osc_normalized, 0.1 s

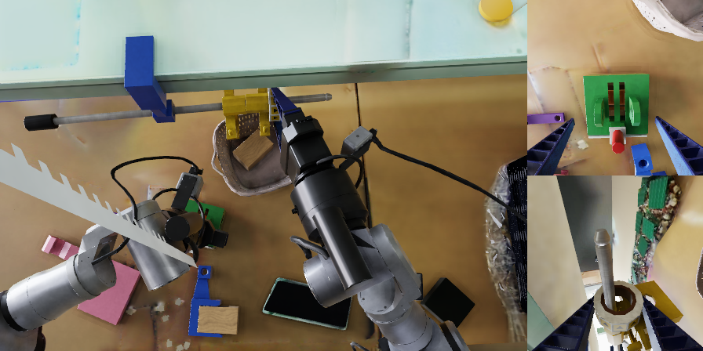R 518 -18 335, 93 29 -25, -26 -2 -97, 58. L 353 153 69, 25 -6 -97, -26 -97 0, 103. Camera 253 2 924, 24 0 -97, 0 -100 0

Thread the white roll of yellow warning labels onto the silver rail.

[-0.002, 0.051, 0.001, -0.009, -0.004, 0.001, 0.67, 0.000, 0.000, 0.000, 0.000, 0.000, 0.000, -1.00]
